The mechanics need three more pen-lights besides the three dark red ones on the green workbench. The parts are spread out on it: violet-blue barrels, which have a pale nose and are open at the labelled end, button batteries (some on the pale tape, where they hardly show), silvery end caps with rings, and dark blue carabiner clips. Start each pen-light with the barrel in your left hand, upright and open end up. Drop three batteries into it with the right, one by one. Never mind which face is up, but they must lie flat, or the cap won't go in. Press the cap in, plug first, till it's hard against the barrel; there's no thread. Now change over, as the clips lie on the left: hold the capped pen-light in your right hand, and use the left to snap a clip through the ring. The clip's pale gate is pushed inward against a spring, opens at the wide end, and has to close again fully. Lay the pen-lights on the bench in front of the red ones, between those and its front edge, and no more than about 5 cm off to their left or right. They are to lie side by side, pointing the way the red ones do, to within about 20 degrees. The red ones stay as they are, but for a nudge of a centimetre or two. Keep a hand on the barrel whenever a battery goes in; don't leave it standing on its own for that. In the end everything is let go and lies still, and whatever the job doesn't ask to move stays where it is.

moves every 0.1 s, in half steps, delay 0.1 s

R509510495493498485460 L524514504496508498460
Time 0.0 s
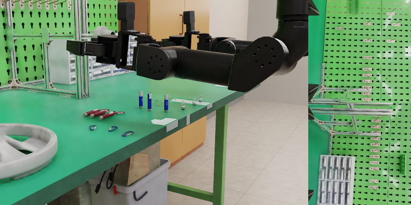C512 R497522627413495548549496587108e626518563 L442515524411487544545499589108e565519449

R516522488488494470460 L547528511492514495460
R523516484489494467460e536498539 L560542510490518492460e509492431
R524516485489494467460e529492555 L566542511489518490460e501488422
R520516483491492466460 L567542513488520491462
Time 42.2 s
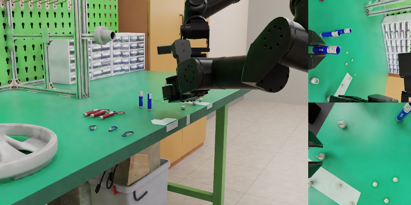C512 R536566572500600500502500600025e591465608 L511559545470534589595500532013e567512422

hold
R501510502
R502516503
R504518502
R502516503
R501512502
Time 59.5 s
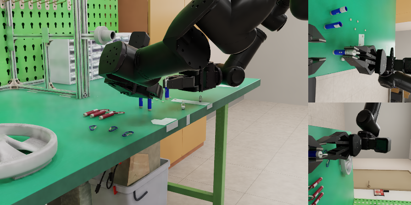C512 R510549543431500428428500569013e606496597 L503556532544545577587499451027e533501429

L477512439464496515500
L481514439464496515500
L479512440464494515500
L478508441464494515500
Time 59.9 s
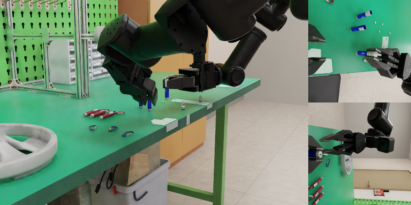C512 R510549543431500428428500569013e606496597 L498559521535568565590496456027e530494421

L475508445466494517500
L472504447466494517500
L474506446466496517500
L472504447466496517500
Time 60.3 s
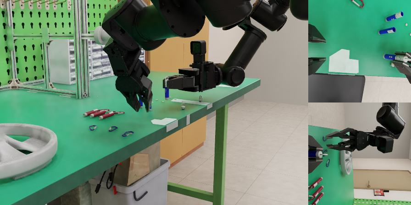C512 R510549543431500428428500569013e606496597 L492562509523586546592496462027e527488417

L474504446464494515500
L472504447466494517500
L473504449467494515500
L478504453471494513500
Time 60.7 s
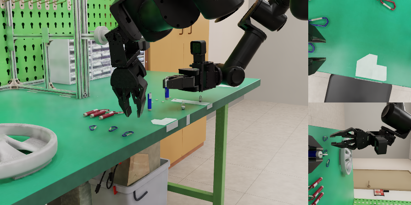C512 R510549543431500428428500569013e606496597 L487563498512596526594497466027e524485418

L486502469480498510500
L489506474483498506500
L486508473483496506500
L488510477485496507500
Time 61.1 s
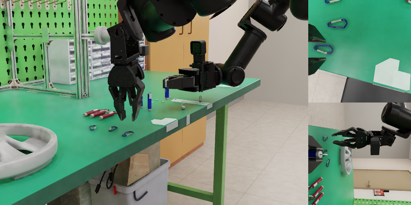C512 R510549543431500428428500569013e606496597 L483564490504600508595499470027e521484420

L491508482489498505500
L494506487492498502500
L496508493
L498512497
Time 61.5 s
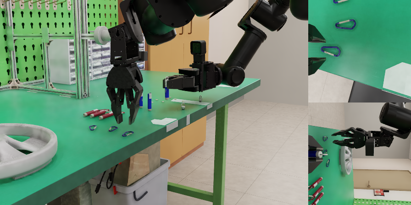C512 R510549543431500428428500569013e606496597 L482565487501600501596500471027e520484422

L500516496
L501518494
L506516494
L506510494
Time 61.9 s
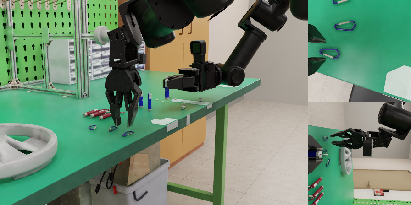C512 R510549543431500428428500569013e606496597 L480567487500600501596501471027e520485423

L504508495
L504506495
L504506495
L505504497
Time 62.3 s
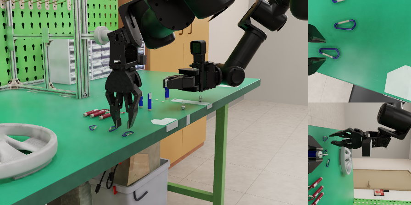C512 R510549543431500428428500569013e606496597 L481568487500600501596500471027e521485423

L503502498
hold
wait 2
Le482476502
Le465452505
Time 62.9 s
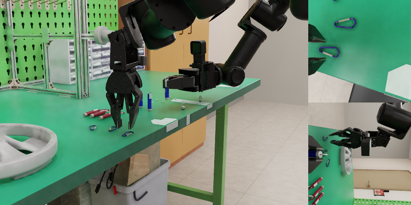C512 R510549543431500428428500569013e606496597 L482569486501600501596499472027e520484423

L486490499e457438510
L486490499e457432515
L482490494497500507500e457426517
L475488490498500508500e456420520
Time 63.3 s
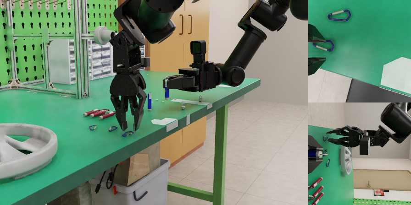C512 R510549543431500428428500569013e606496597 L485570488504600501596497471027e514476425

L474490488498498508500e458414523
L481494484499496506500e458406531
L489496486498496504500e455396542
L487494487498496504500e453386553
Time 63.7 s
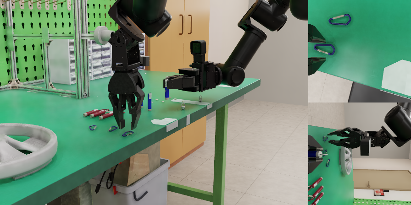C512 R510549543431500428428500569013e606496597 L483569488502600501595498469027e509468427

L486494485498494504500e454382559
L481492477497492507500e462394549
L475488471497490507500e469406538
L470486467495488508500e477420528
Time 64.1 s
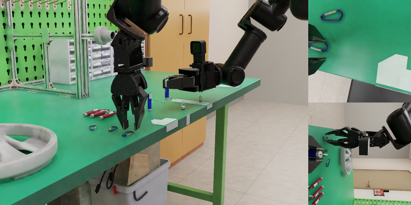C512 R510549543431500428428500569013e606496597 L485570490504600502594497466027e506462432

L467486466496488509500
L467486466496488509500
L478490469499488506500e493458507
L484494470498488504500e493460507
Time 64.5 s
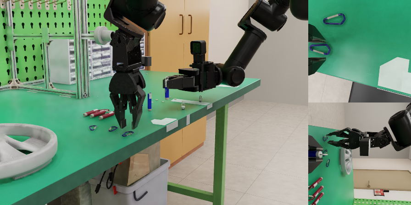C512 R510549543431500428428500569013e606496597 L484570490503600501594498466027e504457434

L476490472497488507500
L478490471497488507500
L479490470497488507500
L487494475498490504500
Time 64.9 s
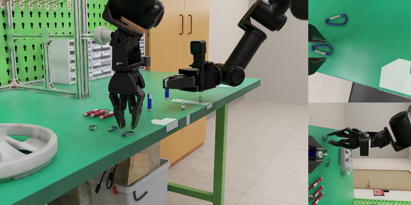C512 R510549543431500428428500569013e606496597 L482569489501600501595499468027e503454435

L497498480497492499500
L499500487
L500500493
hold
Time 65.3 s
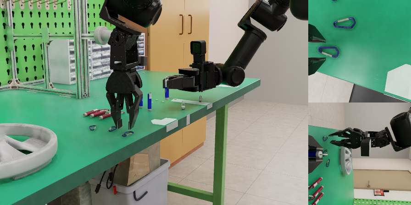C512 R510549543431500428428500569013e606496597 L481569487500600500596500471027e503452435

hold
hold
hold
hold
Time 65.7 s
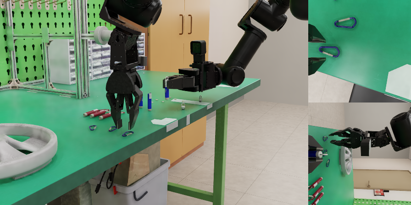C512 R510549543431500428428500569013e606496597 L481569486500600500596500472027e503452435

L498504497
L498508492500502500500
L496508490
L498510489
L498514489
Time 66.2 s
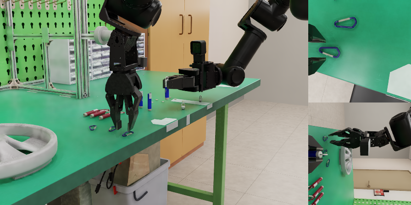C512 R510549543431500428428500569013e606496597 L481569486500600500596500471027e503452435

L503518489
L505520490
L506518494
L504518495
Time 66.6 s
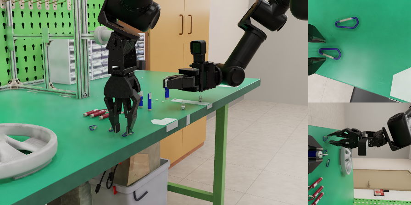C512 R510549543431500428428500569013e606496597 L480571485500600500596500471027e503453435

L505516497
L504514495
L505510497
L505508497
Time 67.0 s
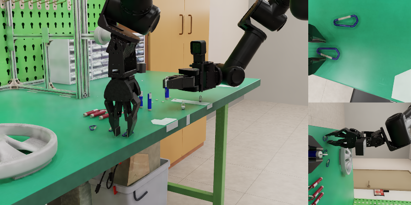C512 R510549543431500428428500569013e606496597 L480573485500600500596500471027e503454436

L505506497
L503506498
L503506498
L505504497
L503504498
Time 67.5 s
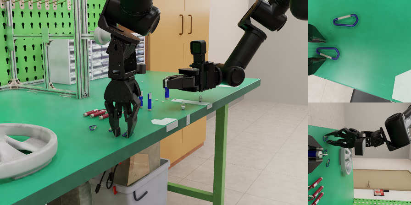C512 R510549543431500428428500569013e606496597 L480574485500600500596500471027e503455436

L503504498
L500500500
hold
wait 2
L500500500500500500473
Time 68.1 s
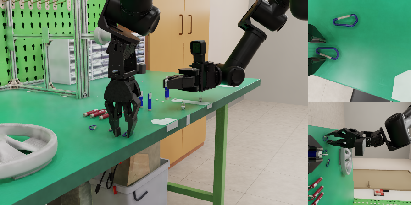C512 R510549543431500428428500569013e606496597 L480574485500600500596500471027e503455436

L500500500500500500473
L502500499500500500484
L502500499500500500487
L500500500500500500487
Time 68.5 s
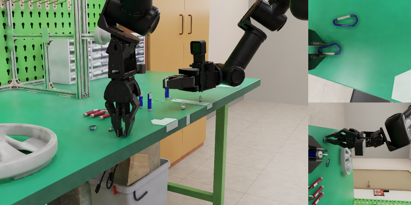C512 R510549543431500428428500569013e606496597 L480574485500600500596500471014e503455436

L500500500500500500487
L504474510500496500490
L507448519500492500490
L504450552502484503490
L506468571503476505490
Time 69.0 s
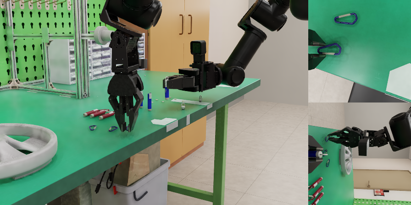C512 R510549543431500428428500569013e606496597 L482569487501600499597499476014e503453437

L517482577504478502490
L520490570502476499490
L521492572500474500490
L518492571501476502490
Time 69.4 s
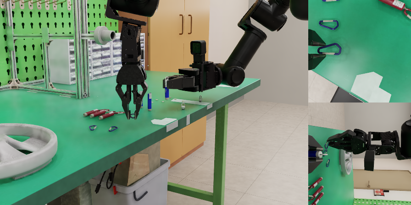C512 R510549543431500428428500569013e606496597 L486565501500600500600500495014e502456446

L521492572503476501490
L520492570502474499490
L521492569502476499490
L511496540500456500490
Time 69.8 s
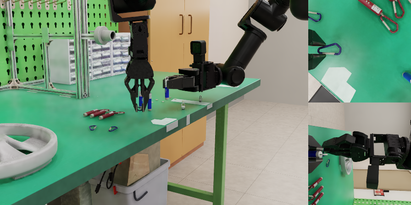C512 R510549543431500428428500569013e606496597 L490564513500600500599500511014e502460455

L501500513500434500490
L493504497500426500490
L494504494500426500490e505516462
L511484507500448500490e500502469
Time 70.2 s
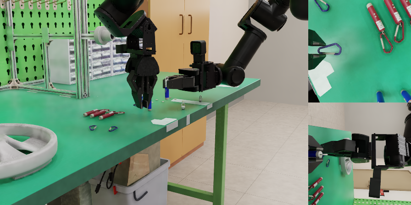C512 R510549543431500428428500569013e606496597 L492562519500600500582500557014e504466456

L527462521498468501490
L545442543502470499490
L548430551503466501490
L549432550503468501490
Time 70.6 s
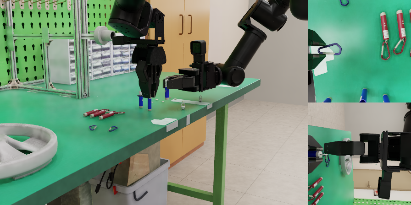C512 R510549543431500428428500569013e606496597 L498554524500600499562501579014e504466451

L551436548502470499490
L539460537502480499490
L528482530503492501490e494482518
L520494521500496500490e494478520
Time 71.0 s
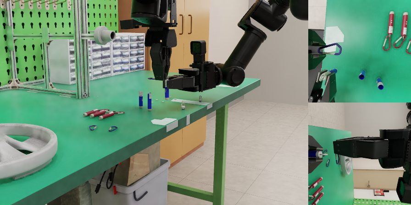C512 R510549543431500428428500569013e606496597 L507544533500600500546500589014e503466452

L509490518499498503490
L505490516
L506494513
L506498513
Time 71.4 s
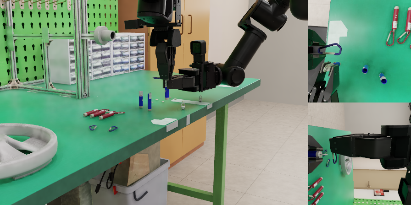C512 R510549543431500428428500569013e606496597 L510544535500600500544500590014e503464455

L508500514e495484515
L507500512e496482517
L499496510
L497494507
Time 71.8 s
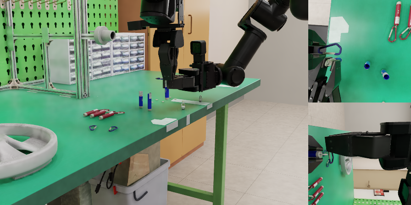C512 R510549543431500428428500569013e606496597 L512544537501600499544500590014e502463457

L495494503
L495494503
L495494503
L495494503
L497496502
hold
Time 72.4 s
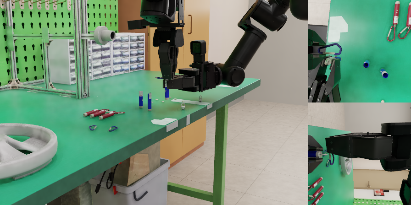C512 R510549543431500428428500569013e606496597 L512544538500600500545500590014e502462457

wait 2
L502502499500514500504
L505504497500528500500
L503506498500534500500
L503506498500534500500
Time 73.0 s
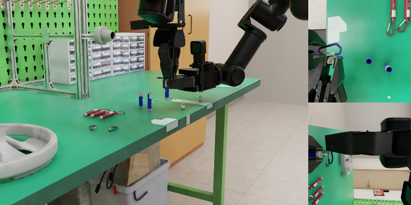C512 R510549543431500428428500569013e606496597 L513544537500600500556500583014e502461459

L502504499499518503500
Le497488507
Le498490504
hold
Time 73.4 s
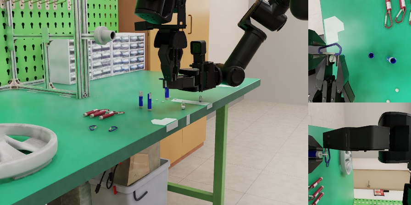C512 R510549543431500428428500569013e606496597 L513545537500600500565500576014e502460461

hold
hold
L502500503
L503500505
L504500507
